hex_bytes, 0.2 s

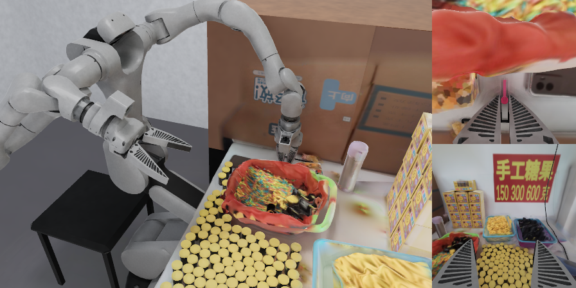R -95 518 679, 87 38 -31, -34 1 -94, 119. L 281 875 1146, 6 98 17, -94 0 33, 14. Camera 896, 0 56 83, 100 0 0

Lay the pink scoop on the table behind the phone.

80080080080080080002B8097F4805803804805BC5
